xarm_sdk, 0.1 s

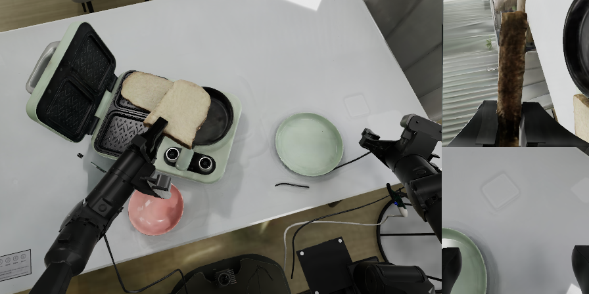R 270 -400 135, 60 -34 -72, -58 -81 -10, 83. L 400 83 212, 69 -71 -13, 2 20 -98, 13. Camera 149 24 762, 31 -8 -95, -26 -97 0
right.set_servo_cartesian([270.5, -399.8, 135.5, -171.9, -43.1, -41.3])
right.set_gripper_position(844)
left.set_servo_cartesian([399.5, 82.9, 211.7, -97.7, 8.9, -137.0])
left.set_gripper_position(129)

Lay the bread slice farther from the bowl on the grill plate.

right.set_servo_cartesian([270.5, -399.6, 135.4, -171.9, -43.1, -41.2])
right.set_gripper_position(846)
left.set_servo_cartesian([416.4, 156.3, 171.5, -102.4, 3.6, -126.9])
left.set_gripper_position(6)
